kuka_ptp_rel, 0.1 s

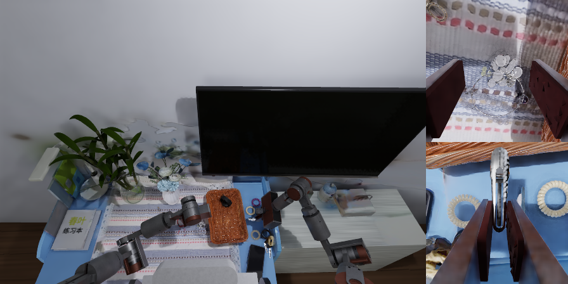R joints 138 -61 -115 -95 68 111 -46, 421 -264 99, 4 38 -93, 100 -8 1, 9. L joints -121 -101 157 -93 -21 107 -85, 439 43 52, 12 -8 -99, 17 -98 10, 48. Camera -51 -37 1222, 67 -1 -75, -2 -100 -1

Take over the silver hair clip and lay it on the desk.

R: PTP_REL {A1 -0.84, A2 0.32, A3 -0.73, A4 0.75, A5 -0.55, A6 -1.49, A7 -1.79}
R: GRIP(4.7)
L: PTP_REL {A1 -0.11, A2 -0.06, A3 -0.16, A4 0.15, A5 -0.16, A6 0.15, A7 0.00}
L: GRIP(47.7)
